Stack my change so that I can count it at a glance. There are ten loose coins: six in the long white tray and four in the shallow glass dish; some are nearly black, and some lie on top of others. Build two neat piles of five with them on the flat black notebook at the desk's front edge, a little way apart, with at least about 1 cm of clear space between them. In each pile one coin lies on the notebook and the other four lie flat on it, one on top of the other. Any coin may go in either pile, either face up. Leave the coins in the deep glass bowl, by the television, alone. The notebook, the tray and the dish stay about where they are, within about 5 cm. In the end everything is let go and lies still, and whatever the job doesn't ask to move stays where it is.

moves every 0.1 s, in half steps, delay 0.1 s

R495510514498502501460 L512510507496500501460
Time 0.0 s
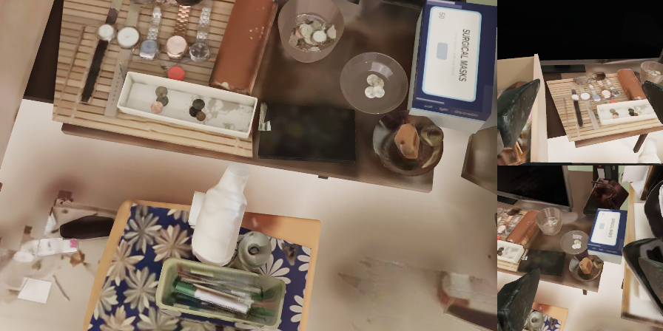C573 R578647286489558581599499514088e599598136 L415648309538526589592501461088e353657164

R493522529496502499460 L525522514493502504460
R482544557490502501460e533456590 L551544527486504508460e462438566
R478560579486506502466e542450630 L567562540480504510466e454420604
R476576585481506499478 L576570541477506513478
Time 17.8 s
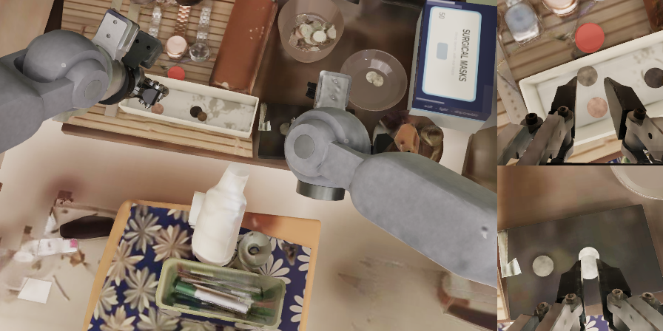C573 R532732338506591541599500484015e590626252 L468734358523591535584500446025e396618276

R502520508 L500520508e534482511
R501516504 L493512506
R501508502e502518499 L493510504
R500504500e506518498 L500510500
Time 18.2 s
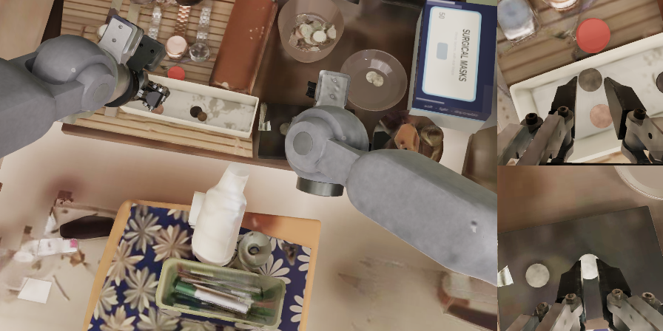C573 R533736339507591540599500484015e589628254 L468738359522591536584500446025e401617277

R499502498500502500514 L499512496500502500494e518488503
R502500499500500500512 L498512494500502500494e519482503
R500500500500500500509 L494510493499502502484
L496510493499500502487
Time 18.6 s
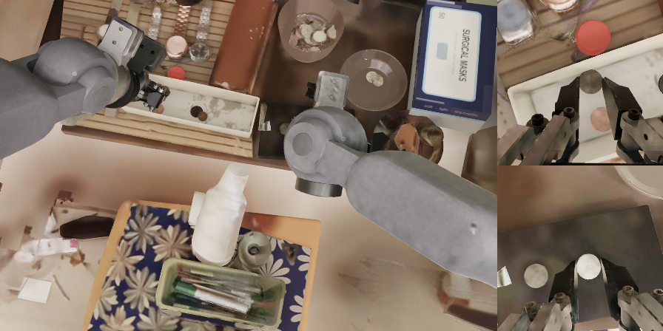C573 R533736339507591540599500484024e590630253 L468739359523590536584500446018e403616278

R500484500 L498510492498500501492
R500470500 L498510492498500501493
R510460512 L499496498498500501493e519482501
R519460517501498502500e513490488 L502482506498500501493e523472500
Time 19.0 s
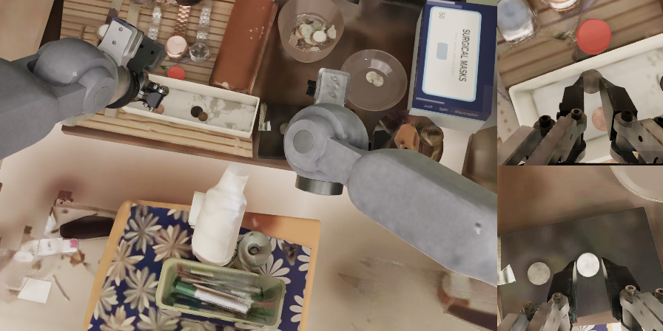C573 R533733339507591540599499484025e590629253 L468739359523590536584500446015e404615278

R546474537501496502500e515494488 L502462506
R567488554 L502444506
R591496566501498498500 L525448491
R601500572501496498500 L547458481
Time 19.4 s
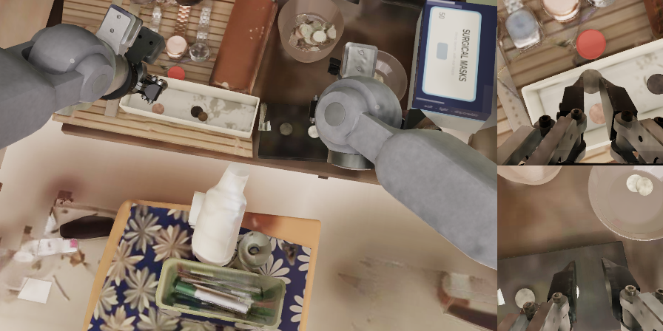C573 R542729347504591540599500488025e592627251 L469731359522591535584500446015e406609277

R595508565500498500500e486478508 L579478464e544470502
R584516556500498500500e477476515 L596492457e558480507
R563510541 L608500447
R545506527 L614500446
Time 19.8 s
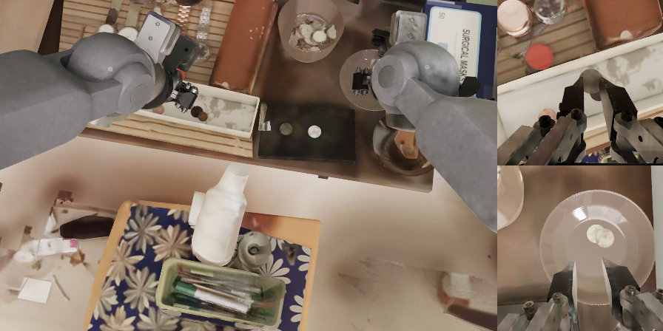C573 R558731359503591541600501492025e590625252 L484727353522591536585500447015e414604277

R518504512 L623500443
R507504502e484478509 L619502442e548530516
Re482472509 L605506450e534542518
R507496502 L595510453
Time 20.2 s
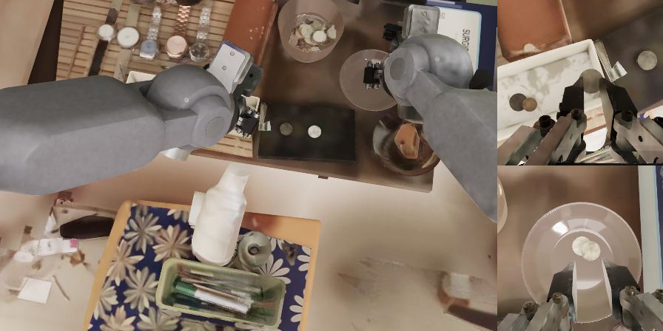C573 R561732361503591540600501491025e588624253 L507727342522591536584501446015e425606280

R505496503 L566508469
L541504484e505538511
Re489484505 L515502496e490534509
Re489484505 L511502495
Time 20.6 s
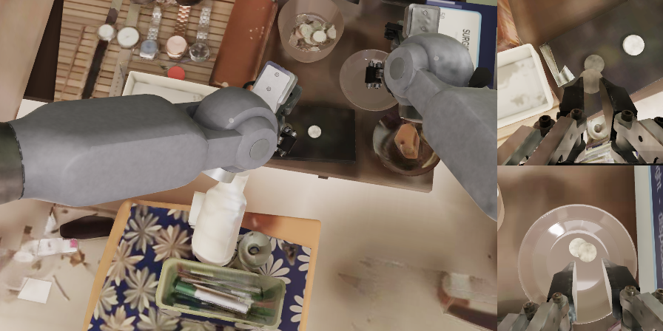C573 R561732361503591540600500491025e587622254 L519728337522591536584501446015e430612282

R503496503
R502498501
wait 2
R498518509500498500508 L507516509
R495536514500498500508 L511530518
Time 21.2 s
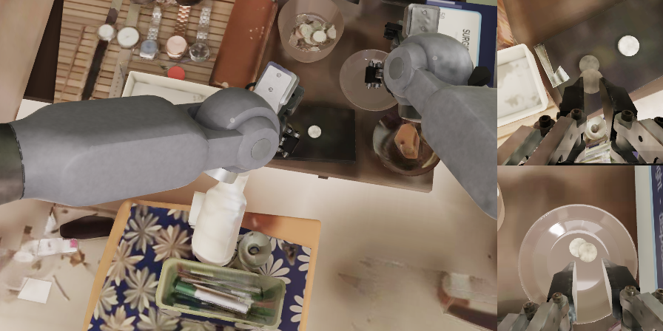C573 R561732362503591541600500492026e585621255 L520729337523591536584500446015e430614282

R499542511499500498505 L509532518
R500534508e472506518 L504526515e500544508
R502522506e475494515 L503518510e491540507
R505512503 L504514501
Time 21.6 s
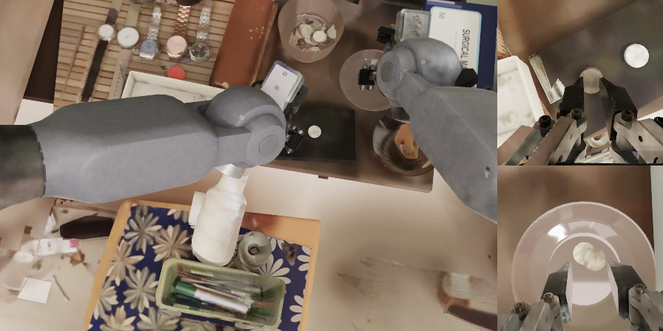C573 R560739364503591541600500492032e582623258 L521734340522591536584501446015e432620284

R504508501 L502506501
R502508499
R501512496498500501495 L500500500500502500514
R500514494498500501495e489494505 L500498500500502500511e490516503
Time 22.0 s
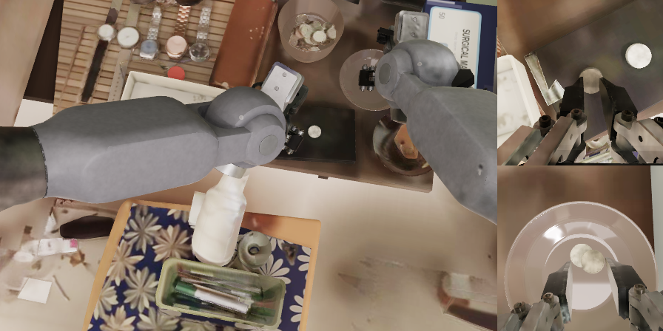C573 R561740364503591541600500492032e580623259 L522736340523591535584500446016e431623284

R500514492498500501477e487492506 L500498500500500500508e488518503
R502514491498500499479
R499514490498500499486 L502486499
R495512491498498501494 L498472501
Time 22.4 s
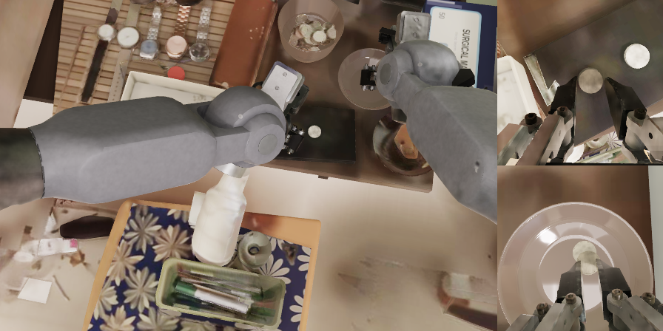C573 R561740365504591542600500491015e579622259 L522735340523591535584500445025e429624284

R495512491498498501494 L487458504500498500500
R497514490498500501494 L472454506498496501500
R498500494 L437470513495492504500
R499486498 L409488517493488504500
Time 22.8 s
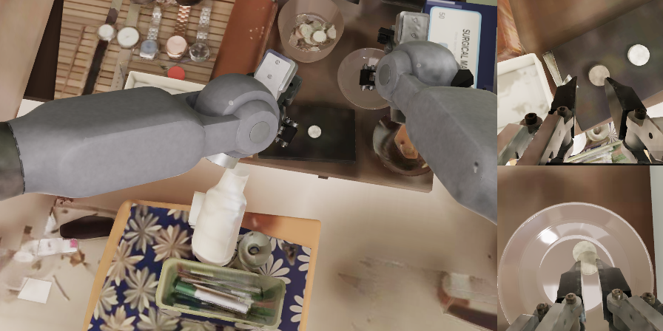C573 R561740365504591542600500492015e579621259 L517728340521592534585500447025e425620283

R489464489 L379500521489484505500
R481444483e503448487 L367502520488484508500
R455444456e509438479 L361498524488482508500
R441452435 L363498523487482506500
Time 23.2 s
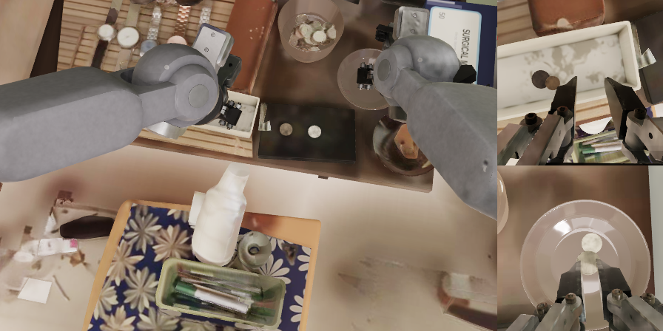C573 R558733361504591541600500491015e580616257 L492728344514595528590499457025e413617281

R413478412 L378502523489484505500
R401492403 L394506521491486505500e475474486
R407500405 L431506513495490504500e500466492
R421500418e516500489 L448502514497494505500
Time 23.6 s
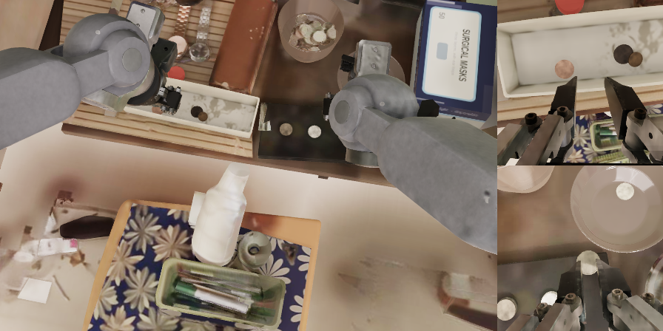C573 R542729345504591541600500491015e582607253 L470729348508597521594499467025e404615278

R448498446e521516492 L479500506
R459502464 L487498506
R481502483
R492500494
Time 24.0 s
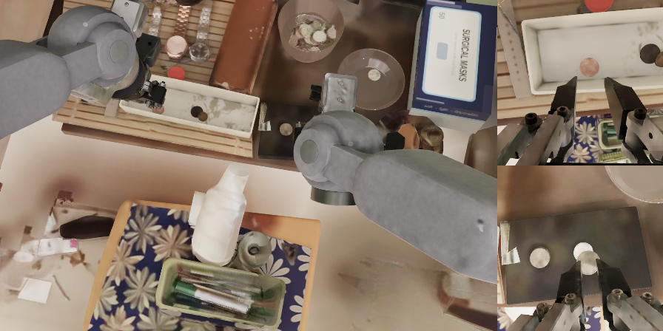C573 R533729335504591541600500492015e584608252 L465729349507598520595500468025e405611277

hold
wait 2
R501514510 L503522503
R501528520 L506544507
R503532518 L502548506
